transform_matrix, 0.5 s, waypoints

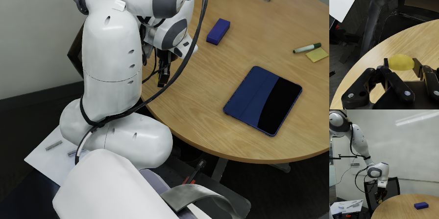R 390 155 73, -15 11 -98, 82 57 -6, 50. Camera -333 -362 1120, 48 34 -81, 57 -82 0
matrix: -0.549 0.821 -0.154 0.390 0.816 0.567 0.114 0.155 0.181 -0.063 -0.981 0.073; gripper: 0.050

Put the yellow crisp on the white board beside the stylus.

matrix: -0.909 0.325 -0.262 0.201 0.342 0.939 -0.023 0.226 0.239 -0.111 -0.965 0.086; gripper: 0.010
